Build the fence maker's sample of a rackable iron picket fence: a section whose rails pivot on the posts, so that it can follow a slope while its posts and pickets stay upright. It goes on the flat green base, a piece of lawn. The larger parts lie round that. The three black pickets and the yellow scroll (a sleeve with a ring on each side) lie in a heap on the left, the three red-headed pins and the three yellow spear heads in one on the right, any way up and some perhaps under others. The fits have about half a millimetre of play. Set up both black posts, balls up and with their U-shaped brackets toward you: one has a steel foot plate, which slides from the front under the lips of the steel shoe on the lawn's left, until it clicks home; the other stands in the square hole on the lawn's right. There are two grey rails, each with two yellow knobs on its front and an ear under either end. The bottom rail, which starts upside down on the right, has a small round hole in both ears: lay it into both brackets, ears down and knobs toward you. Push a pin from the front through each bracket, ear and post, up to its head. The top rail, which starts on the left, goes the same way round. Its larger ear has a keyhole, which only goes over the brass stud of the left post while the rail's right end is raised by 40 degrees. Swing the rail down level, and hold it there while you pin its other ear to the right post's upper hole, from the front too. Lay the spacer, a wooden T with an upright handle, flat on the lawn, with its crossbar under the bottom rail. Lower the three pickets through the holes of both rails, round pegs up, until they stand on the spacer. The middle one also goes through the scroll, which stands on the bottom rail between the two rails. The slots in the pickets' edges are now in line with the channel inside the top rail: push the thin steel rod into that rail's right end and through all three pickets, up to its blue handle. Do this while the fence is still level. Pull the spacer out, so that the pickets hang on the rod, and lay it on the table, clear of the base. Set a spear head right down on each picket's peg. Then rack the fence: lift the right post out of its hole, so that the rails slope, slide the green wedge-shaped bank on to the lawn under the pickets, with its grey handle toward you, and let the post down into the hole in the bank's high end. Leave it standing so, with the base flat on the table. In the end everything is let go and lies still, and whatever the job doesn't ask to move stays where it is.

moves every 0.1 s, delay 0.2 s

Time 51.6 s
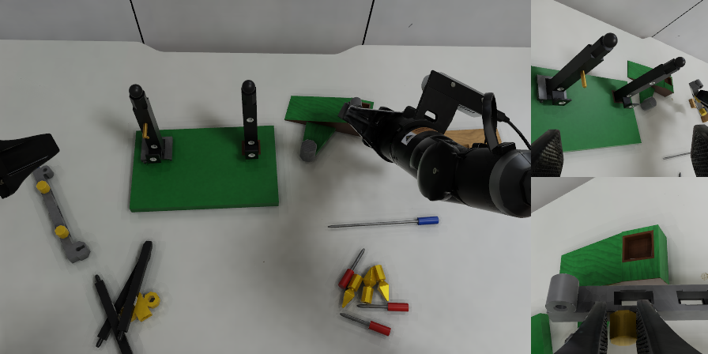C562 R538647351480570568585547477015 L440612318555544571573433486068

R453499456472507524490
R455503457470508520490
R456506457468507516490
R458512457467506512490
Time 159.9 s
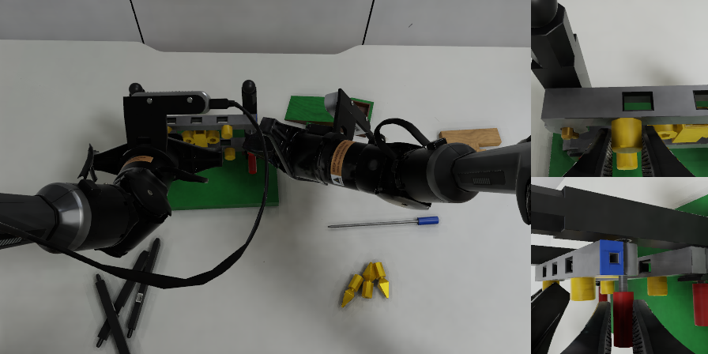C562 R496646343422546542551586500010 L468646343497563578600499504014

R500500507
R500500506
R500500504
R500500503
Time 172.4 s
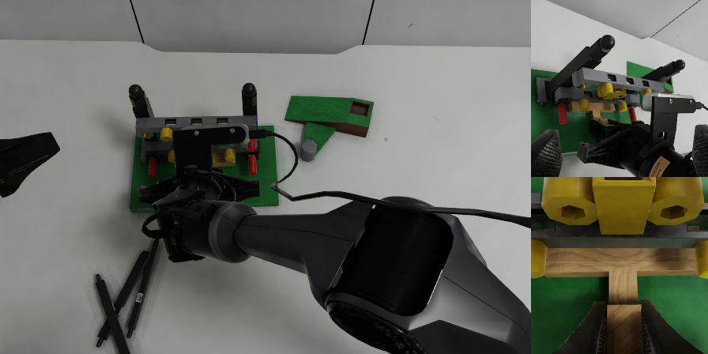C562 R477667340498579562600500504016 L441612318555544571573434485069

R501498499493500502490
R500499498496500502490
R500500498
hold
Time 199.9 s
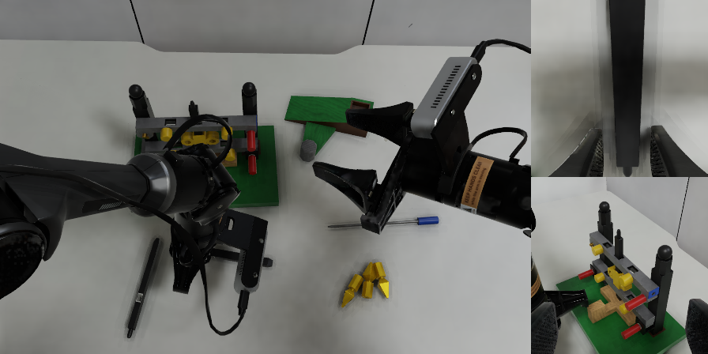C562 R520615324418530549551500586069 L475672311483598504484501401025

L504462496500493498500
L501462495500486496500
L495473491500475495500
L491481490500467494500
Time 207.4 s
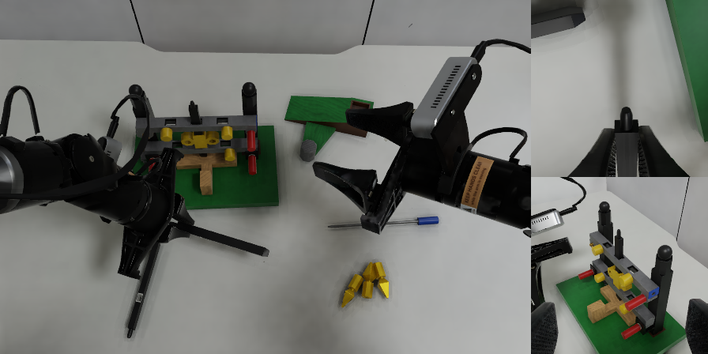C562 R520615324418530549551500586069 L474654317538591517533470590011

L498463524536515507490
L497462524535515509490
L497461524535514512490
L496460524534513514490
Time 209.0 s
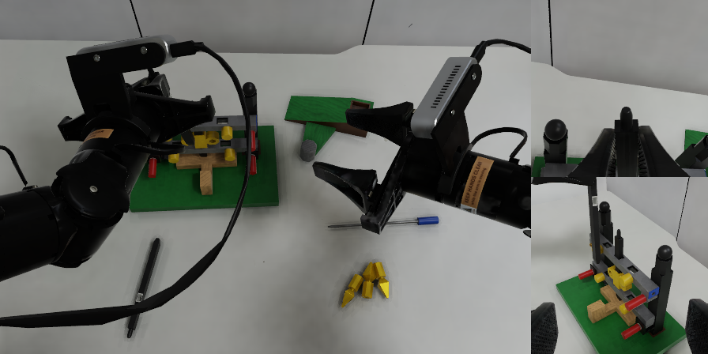C562 R520615324418530549551500586069 L470612342506541591598482502011

L499504506504498505490
L501499504503499502490
L501494503503500500490
L501492503
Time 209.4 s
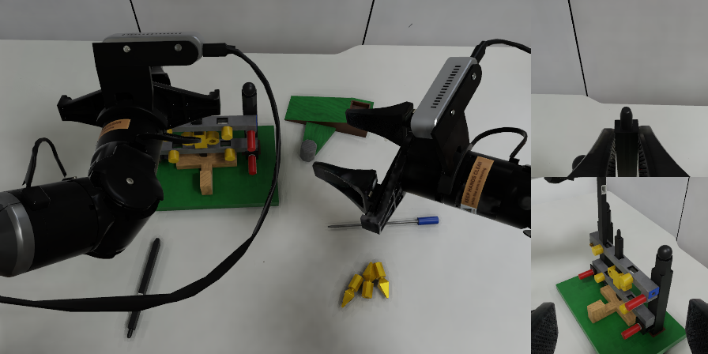C562 R520615324418530549551500586069 L469612346495536593600500506011

L501493503
L501493503
L501493502
L500495502
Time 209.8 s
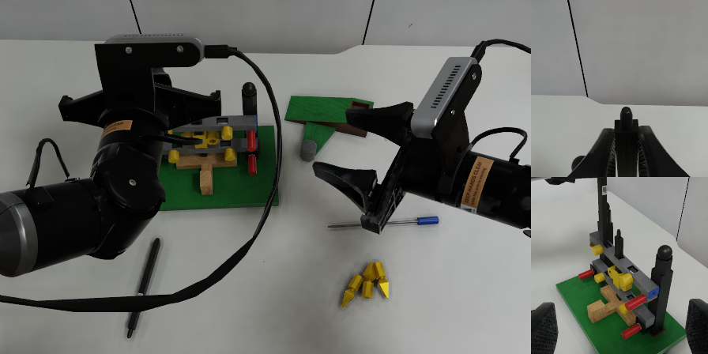C562 R520615324418530549551500586069 L469612346495535593600500506011

L500496502
L501496501
L500497501
L500498501
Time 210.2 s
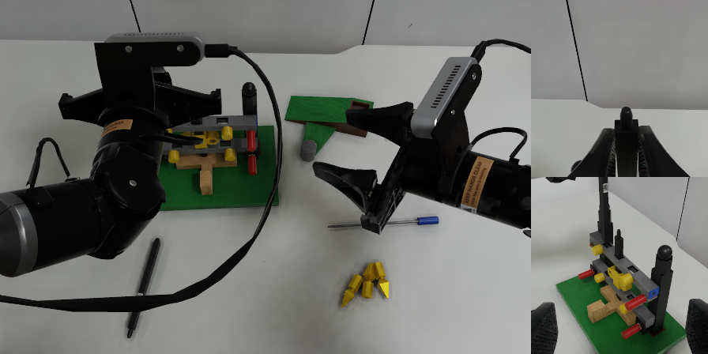C562 R520615324418530549551500586069 L469611346495534594600500505011

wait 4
L500501500
L500502500
L500504500
L499506500
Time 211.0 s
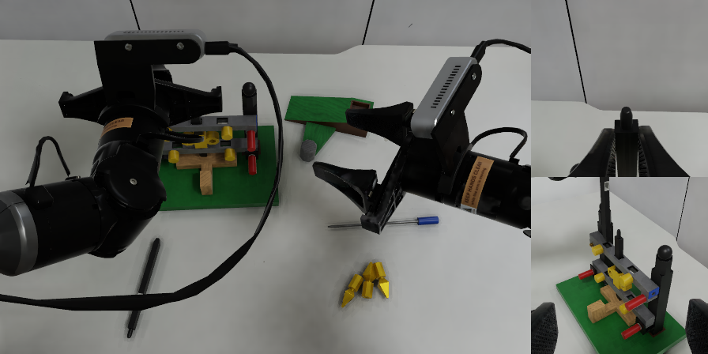C562 R520615324418530549551500586069 L470610346495534594600499506011

L499507500
L499507500
L499507499
L498507499
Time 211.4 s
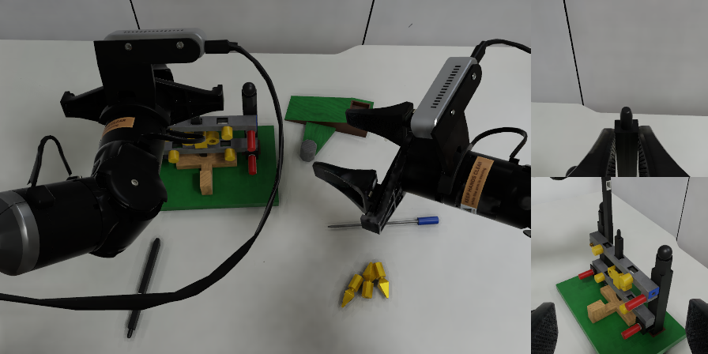C562 R520615324418530549551500586069 L470610347496533594600498505011

L498506499
L498506499
L498506498
L498505499
L499502499
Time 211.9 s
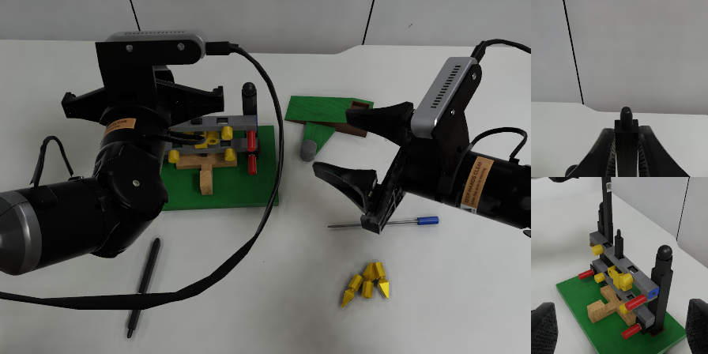C562 R520615324418530549551500586069 L470611347496533594600498505011

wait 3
L500502500
L500504500501500501490
L500506500
L500506500
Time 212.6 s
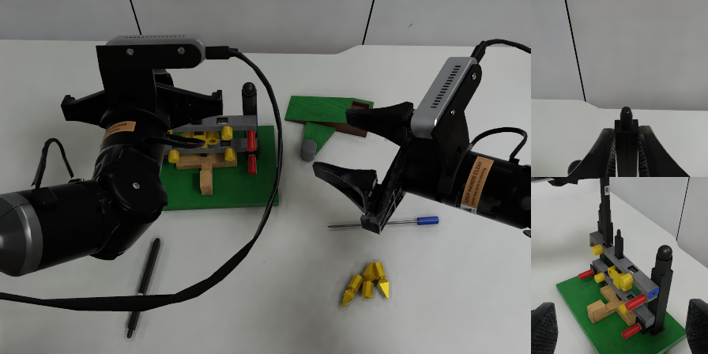C562 R520615324418530549551500586069 L470612346495534594600500505011

L500507500
L500508500
L501508500
L500508500
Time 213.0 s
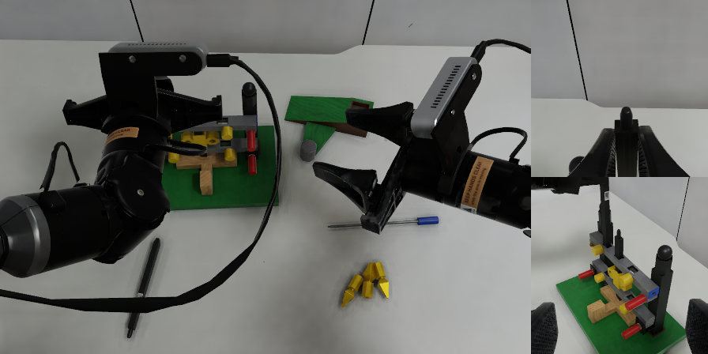C562 R520615324418530549551500586069 L469614346495533594600500505011

L500508500
L500508501
L500508501
L500508500
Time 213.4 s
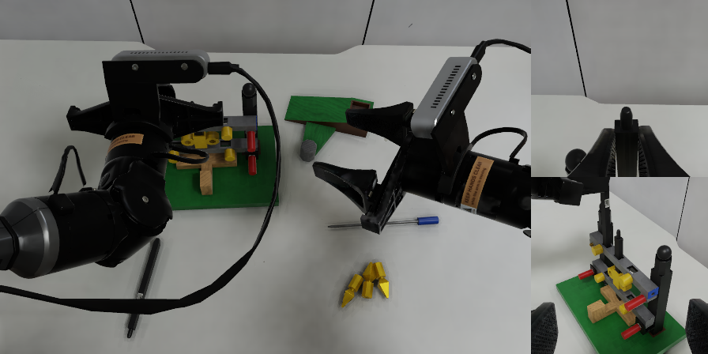C562 R520615324418530549551500586069 L469617346495533594600500505011

L500507500
L500508500
L500508500
L500508500
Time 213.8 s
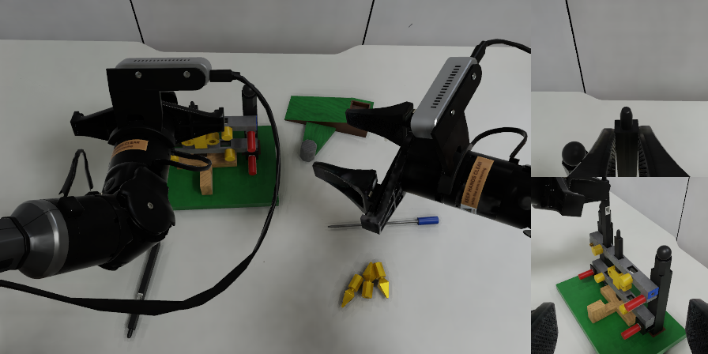C562 R520615324418530549551500586069 L469620346495533594600501505011

L500508500
L500508500
L500507500
L500507500
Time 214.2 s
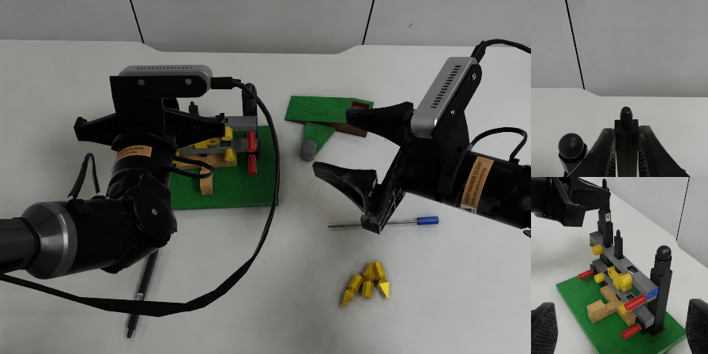C562 R520615324418530549551500586069 L469623346495533594600501505011

L500508500
L500508500
L500508500
L500508500
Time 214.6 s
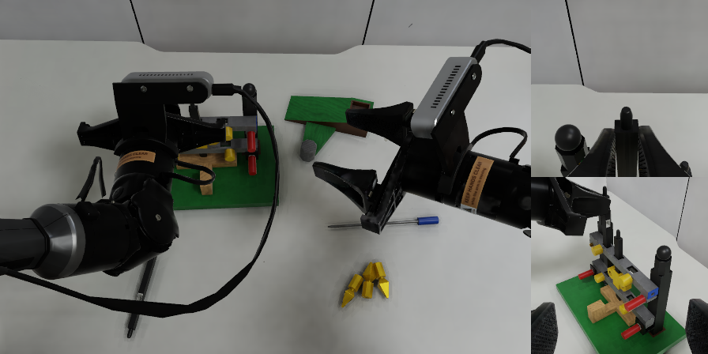C562 R520615324418530549551500586069 L469625346495533594600501505011

L499507500
L499507500
L500508501
L500507501
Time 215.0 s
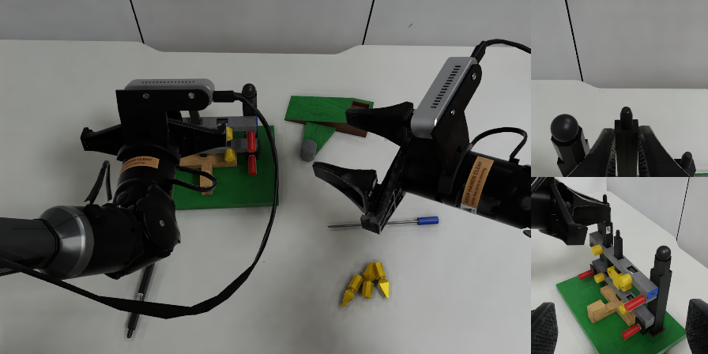C562 R520615324418530549551500586069 L469627346495533594600501505011

L499508500
L499508500
L499508500
L499507500
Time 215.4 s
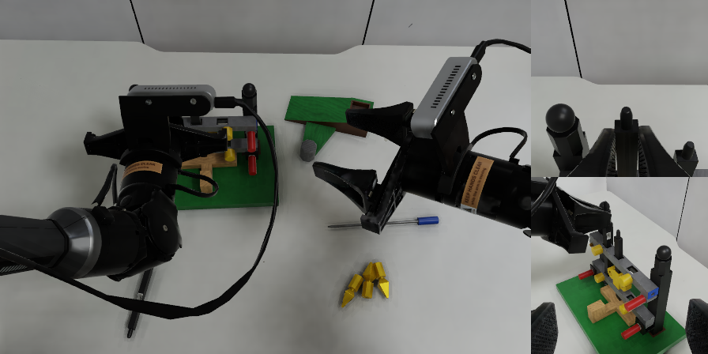C562 R520615324418530549551500586069 L470630346495533594600501505011

L499508500
L499507500
L499508500
L499508500
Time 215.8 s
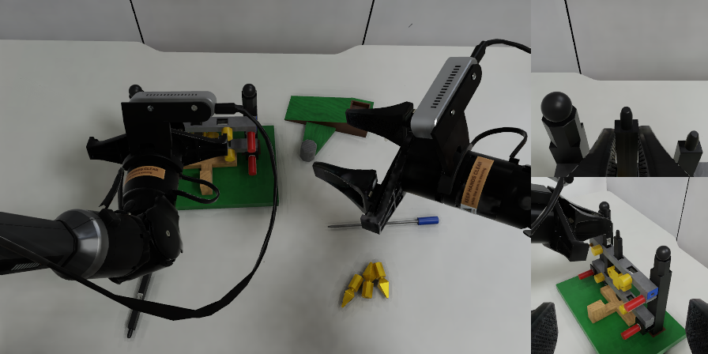C562 R520615324418530549551500586069 L470633346495533594600501505011

L499508500
L499508500
L499509500
L499508500
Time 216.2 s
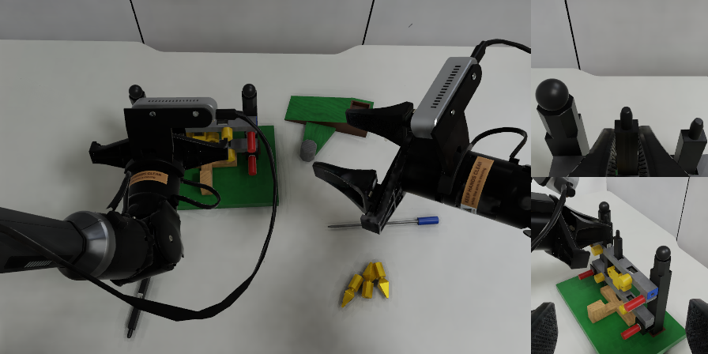C562 R520615324418530549551500586069 L470635346495533594600501505011

L499505500
L499502500
L499502500
L499502500
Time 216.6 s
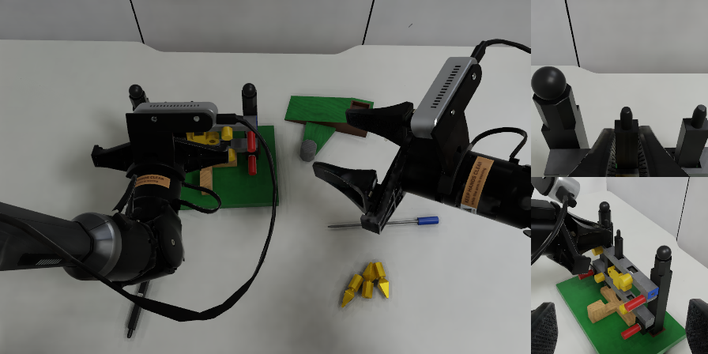C562 R520615324418530549551500586069 L469637347495532594600501505011

hold
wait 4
L500501500500500500514
L500500500
L500499500500500500512
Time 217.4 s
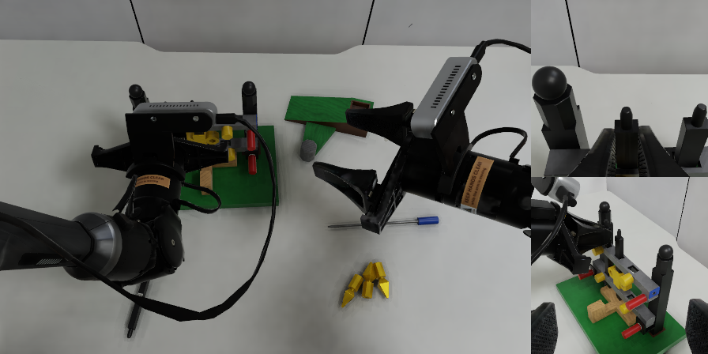C562 R520615324418530549551500586069 L469637347495532595600500505012

L501496500
L502492486
L504487472
L503488464497504495500
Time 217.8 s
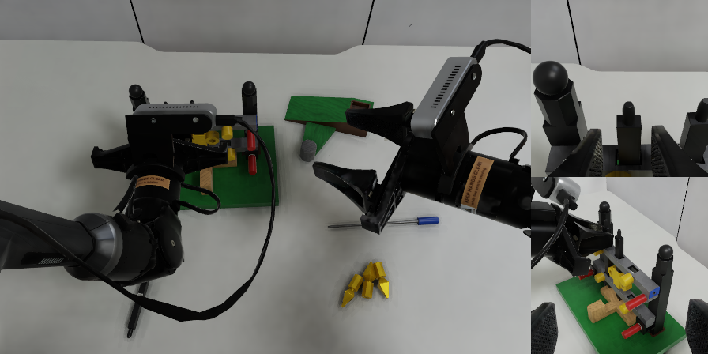C562 R520615324418530549551500586069 L469638346495533594600501505025

L501490464492507490500
L498499469486510486500
L500506472481512483500
L499513472475513482500
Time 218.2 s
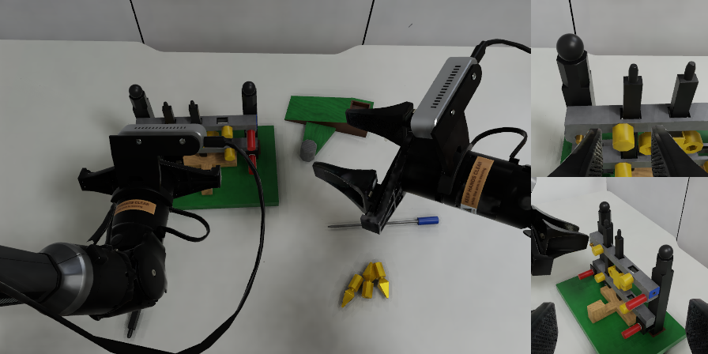C562 R520615324418530549551500586069 L468636334503541591600493500025

L498516469470513482500
L497518466466512487500
L496519464464512492500
L496518463464512500500
